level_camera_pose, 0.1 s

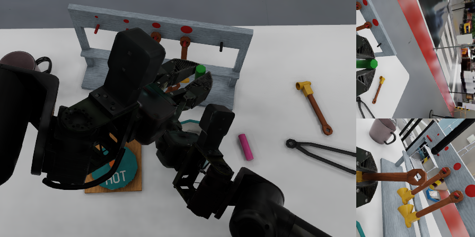R -33 743 352, -43 43 79, 82 55 15, 13. L 51 506 305, 61 45 65, 73 0 -68, 14. Camera 865, 3 91 41, 100 -3 0
R492686338457543579582555515013 L513627326561545565573500432014

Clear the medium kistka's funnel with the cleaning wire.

R486686340464546581590541516000 L513626326561545565573500432000
